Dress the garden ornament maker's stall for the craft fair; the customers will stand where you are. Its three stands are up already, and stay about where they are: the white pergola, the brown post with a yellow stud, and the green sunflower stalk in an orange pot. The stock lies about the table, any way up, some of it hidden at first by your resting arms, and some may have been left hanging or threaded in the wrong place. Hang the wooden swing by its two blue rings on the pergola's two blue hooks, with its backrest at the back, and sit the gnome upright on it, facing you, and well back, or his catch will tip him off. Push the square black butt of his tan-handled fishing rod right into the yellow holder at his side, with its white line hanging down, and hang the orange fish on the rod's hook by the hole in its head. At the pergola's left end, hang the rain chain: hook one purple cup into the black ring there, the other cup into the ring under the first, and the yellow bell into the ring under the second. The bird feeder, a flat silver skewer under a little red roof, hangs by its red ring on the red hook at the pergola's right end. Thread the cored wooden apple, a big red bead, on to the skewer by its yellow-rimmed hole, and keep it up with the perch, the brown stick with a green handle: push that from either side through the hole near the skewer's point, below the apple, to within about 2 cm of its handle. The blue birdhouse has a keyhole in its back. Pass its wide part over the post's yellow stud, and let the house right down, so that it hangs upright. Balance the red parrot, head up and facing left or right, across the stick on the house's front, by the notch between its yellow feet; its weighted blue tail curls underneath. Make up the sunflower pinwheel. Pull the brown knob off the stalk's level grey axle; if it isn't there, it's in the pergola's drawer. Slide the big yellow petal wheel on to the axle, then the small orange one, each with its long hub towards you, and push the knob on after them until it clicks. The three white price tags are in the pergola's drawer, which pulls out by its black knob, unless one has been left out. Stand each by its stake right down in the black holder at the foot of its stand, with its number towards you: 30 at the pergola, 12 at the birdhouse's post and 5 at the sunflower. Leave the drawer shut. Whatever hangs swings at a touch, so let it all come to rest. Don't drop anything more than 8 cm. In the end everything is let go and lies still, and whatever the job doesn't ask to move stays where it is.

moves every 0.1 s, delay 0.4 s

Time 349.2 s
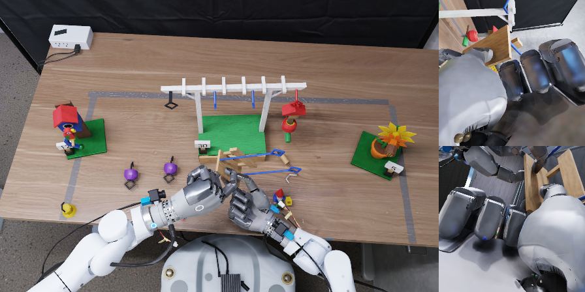C564 R510733339457420541585448488025e577729219 L506724338538528588578439486003e394701236

R500499499500500500474
hold
hold
hold
hold
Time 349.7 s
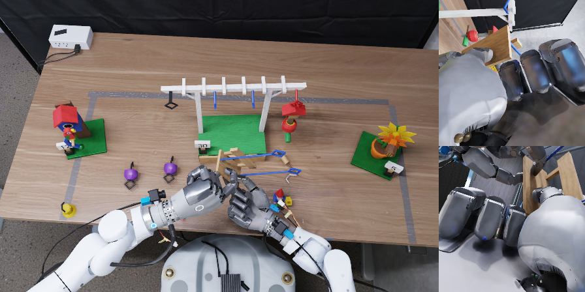C564 R510732339457420541585448488004e576729220 L506724338538528588578439486003e394701236

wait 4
L500500500500500500524
L500500500500500500524
L500500500500500500516
R501500502
R501500502
hold
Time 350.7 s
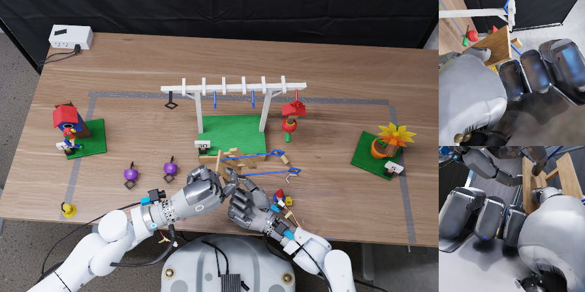C564 R510733338457420541585448488003e576729219 L506724338538528588578439486015e394701236

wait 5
R501499505500499495499 L495496487
R501499509500498490499 L490492473
R504495512500499489499 L488493463
R503496509500499492499 L492498472
R503496510500499490499 L484500479495499499500
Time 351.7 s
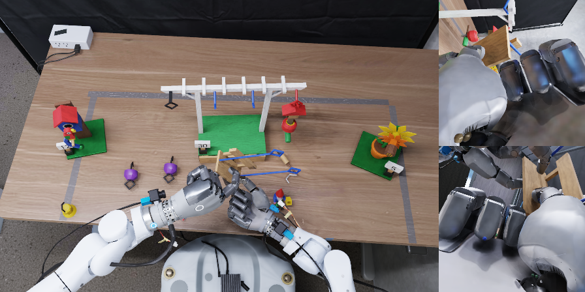C564 R510733339456421542584447489003e577729220 L505723338537527589578438486023e393699236

R504497515499498486499 L473498481493497497500
R505494512500499490499 L480500484495498499500
R505496514501499488499 L481504490491496496500
R503502515500498484499 L477502496487493492500e502487477
R506502520500497482499 L469501499485491491500e503486473
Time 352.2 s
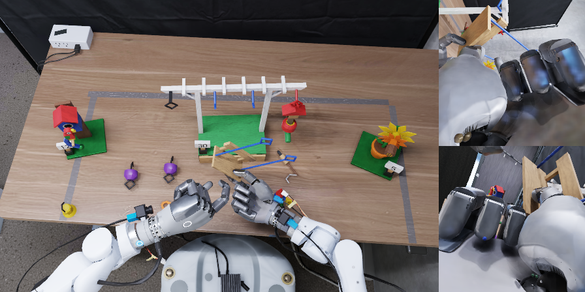C564 R511733344439433543571430493003e580729224 L496718327536529589576436490023e388687227

R505503520500497482499 L465501500485491490500
R505508521500498482499 L463501501485491491500
R503510520500497482499e519493532 L464502502485491491500
R503514519499497482499e519491533 L464501502485491491500
R504518520499497482499 L464501502485491491500
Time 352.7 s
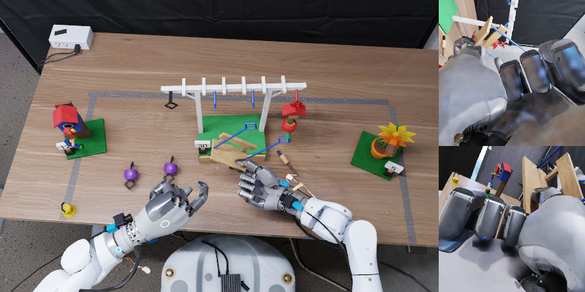C564 R513735351424450542554416497003e585729233 L485718326531542585568428510023e387678219

R502522519499497482499 L464500501485491491500
R502524519499497482499 L464500502485491491500
R502526519499497482499 L463500502485491491500
R503527520499497482499e509486535 L463499503486491491500
R501515512500498489499e512488523 L462500503486491491500
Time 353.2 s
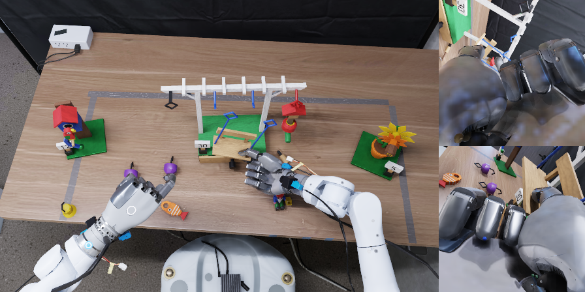C564 R516743360411478540525403502003e592726248 L467718329527559576551424541023e388671209

R500504504501499496499 L462501503485491492500
R498500499 L462501503485491492500
L462500503486491492500e503493493
L461500504486491491500e502495496
Re508495502 L461499505486491491500
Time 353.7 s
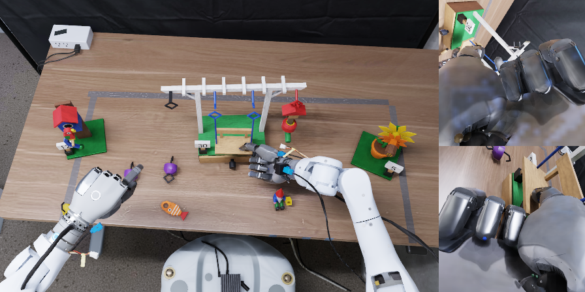C564 R517754368407502537500400505003e595722261 L450717331528573562529432567023e389664202

Re509494503 L461498505486491492500
L462499504485492492500
L462499504485492491500
L462499505486491491500
L462500504486491492500e495496508
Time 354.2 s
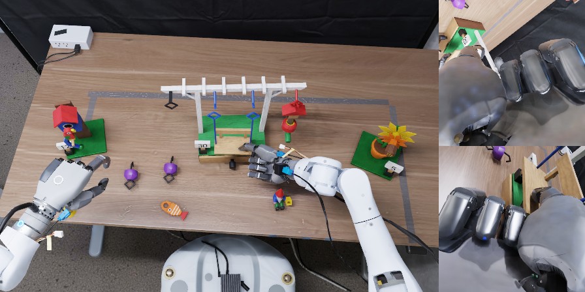C564 R517754368407502537499400504003e597721261 L430716334533583544504452588023e390659201

L463501504485492492500e494497510
Re508495502 L477499504492495495500
Re508494503 L480497505494496496500
L480499503491495494500
L476499504491495495500
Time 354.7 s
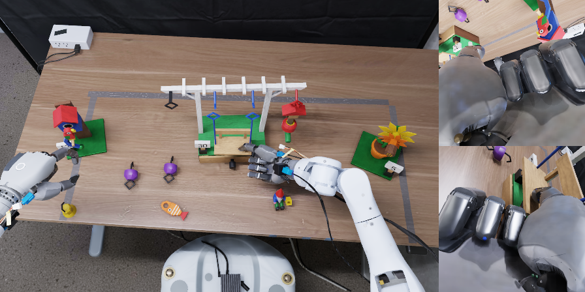C564 R517754368407502537499400504003e598720261 L414716336541587528485476596023e388656203

L486501502495497497500
L489501502496498498500
L489502501495497497500
L487501501495497498500
Re507495503 L490501500495498498500
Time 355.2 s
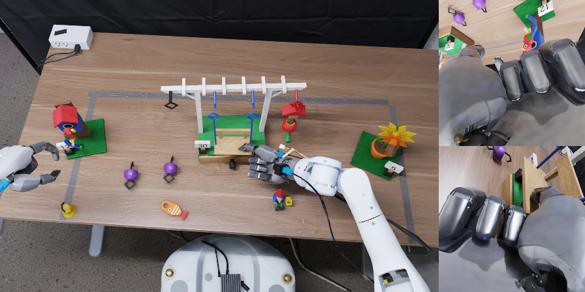C564 R517754368407502537499400504003e599719262 L403715339547586520475491597023e386654207

Re508494503 L492501501496498498500
L492501502497498498500
L492502501497498498500
L492502501497499498500
L495502500
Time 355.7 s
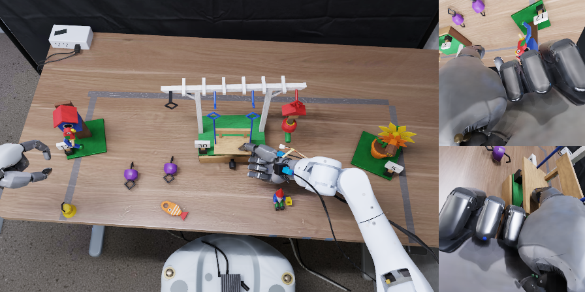C564 R517754368407502537500400504003e601718262 L398715339550585515471500596023e385653210

hold
hold
hold
hold
hold
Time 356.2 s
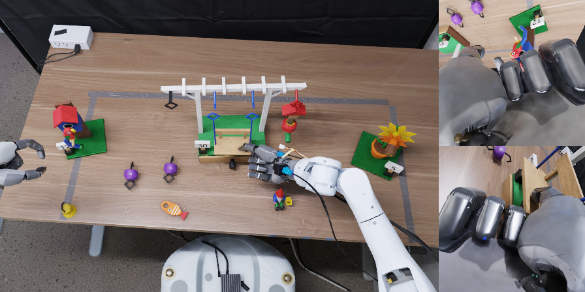C564 R517754368407502537499400504003e601718262 L395715340552585514469504595023e384653212

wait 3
R500500503499499501499
R500500506
R501501509499498501499
R500501508
R500501506
R499501505500499500499
R499501506499498501499
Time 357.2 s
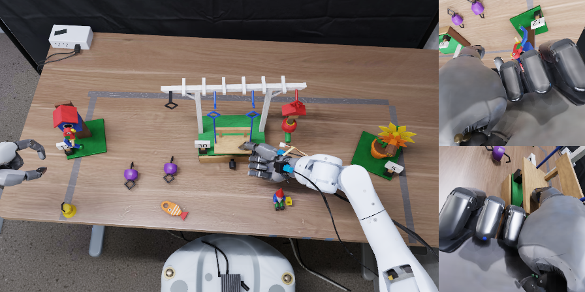C564 R517754369406501535501400505003e602717264 L395715340552585513469504595023e384653212

R500501508
R500500509500499501499
R499501505
R500502505
R499503506
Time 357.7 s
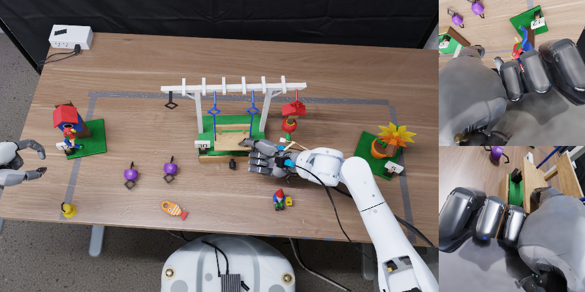C564 R517754372406500533502400506003e601715268 L395715340552585513469504595023e384653212

R499502505
R499502505
R499503506
R499503504
R499503505
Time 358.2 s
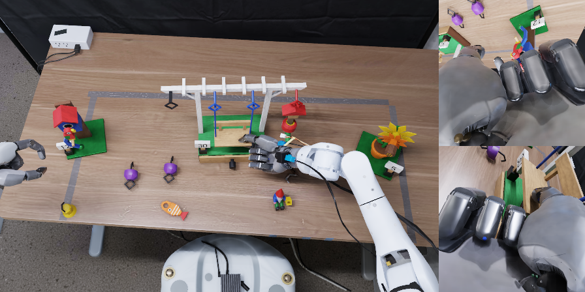C564 R517754376405499532503400506003e600714271 L395715340552585513469504595023e384653212

R499503506
R499502505
R499503502
R499505500
R500506499
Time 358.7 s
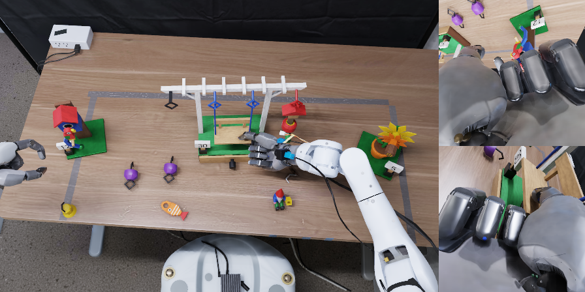C564 R517755378405499532503400506003e599714273 L395715340552585513469504595023e384653212

R500505499
R500506500
R500507499
R500507499
R499506499
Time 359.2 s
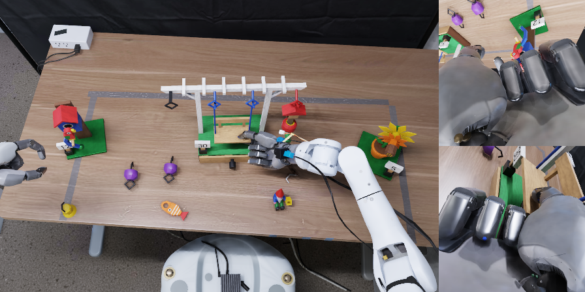C564 R517756379405499532503400506003e599714274 L395715340552585513469504595023e384653212

R499507499
R500507499
R500500500
R500500500500500500499
hold
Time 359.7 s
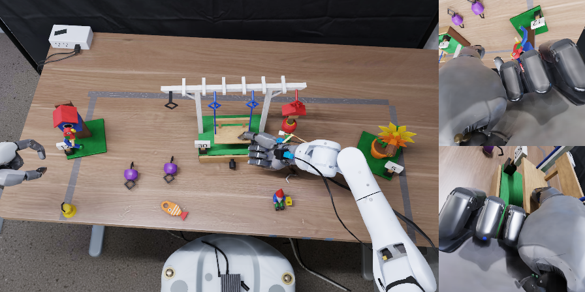C564 R517758379405499532503400505003e599714274 L395715340552585513469504595023e384653212

hold
R500502500
R500502500
R500502499500500500517
R500501499500500500517
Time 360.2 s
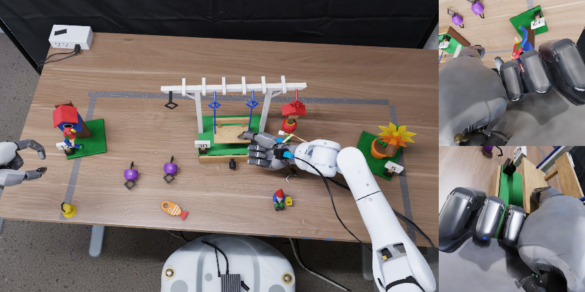C564 R516758379405498532503400505003e599714274 L395715340552585513469504595023e384653212

R500501500500500500512
hold
hold
hold
hold
hold
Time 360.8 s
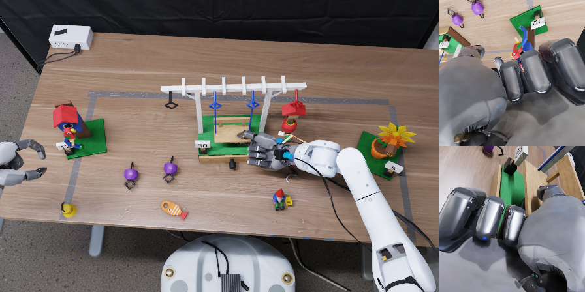C564 R516758379405499532503400505016e599714274 L395715340552585513469504595023e384653212

hold
hold
hold
hold
hold
